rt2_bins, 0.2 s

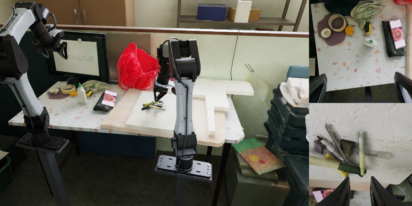R 309 -135 119, -5 26 -96, -98 -19 0, 30. L 273 357 303, 46 -1 -89, 1 -100 1, 98. Camera -603 -332 630, 84 19 -50, 23 -97 1

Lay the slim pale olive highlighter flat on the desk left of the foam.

0 124 125 118 129 130 129 178 128 128 128 128 128 128 0
